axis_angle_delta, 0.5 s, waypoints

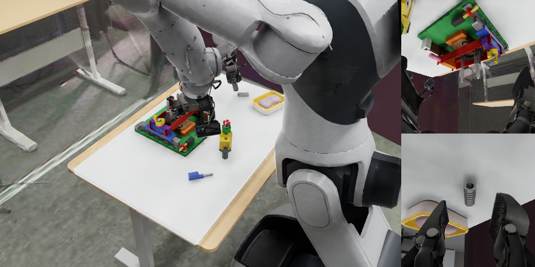R 396 -317 53, -21 -14 -97, 58 -82 -1, 50. L 308 124 202, 28 -23 -93, 63 78 -1, 108. Camera -219 846 883, 43 -64 -64, -83 -56 0

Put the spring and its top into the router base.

right position: -1.7 -1.1 -3.7; rotation: -0.07 0.99 0.09 0.1; gripper: 4.4
left gripper: 10.9
